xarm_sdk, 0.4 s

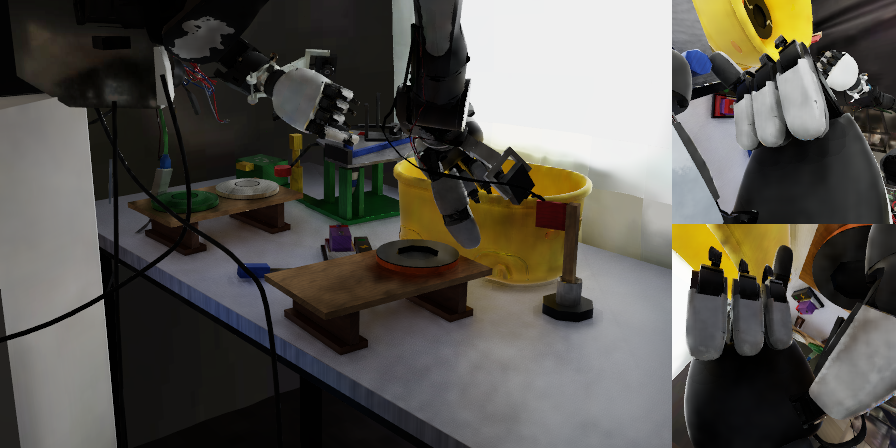R 362 -217 116, 0 0 -100, -72 -69 0, 68, tips 31 120 77, 34 28 83, 22 77 10, 38 76 -3, 52 74 -17. L 452 142 165, 50 -9 -86, -19 -98 0, 16, tips 33 -89 72, 34 -46 74, 21 -71 12, 36 -70 -1, 51 -70 -13. Camera -400 -886 438, 60 74 -30, 78 -63 0
right.set_servo_cartesian([362.0, -216.8, 116.1, 179.9, 0.1, -46.4])
right.set_gripper_position(608)
right.move_thumb(30.9, 120.3, 76.5)
right.move_index(33.8, 27.6, 83.3)
right.move_middle(22.3, 77.3, 9.7)
right.move_ring(38.3, 75.7, -3.1)
right.move_little(51.7, 74.0, -17.4)
left.set_servo_cartesian([452.1, 141.7, 164.9, -179.8, -30.6, -11.0])
left.set_gripper_position(148)
left.move_thumb(33.2, -89.1, 71.9)
left.move_index(33.6, -46.3, 74.2)
left.move_middle(21.3, -70.9, 11.7)
left.move_ring(35.5, -69.9, -0.6)
left.move_little(51.2, -69.6, -12.7)

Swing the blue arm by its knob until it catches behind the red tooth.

right.set_servo_cartesian([362.1, -216.8, 116.3, 179.9, 0.2, -46.5])
right.set_gripper_position(664)
right.move_thumb(31.0, 119.8, 76.5)
right.move_index(33.9, 28.4, 83.2)
left.set_servo_cartesian([448.2, 189.5, 165.1, -179.6, -30.1, -7.2])
left.set_gripper_position(0)
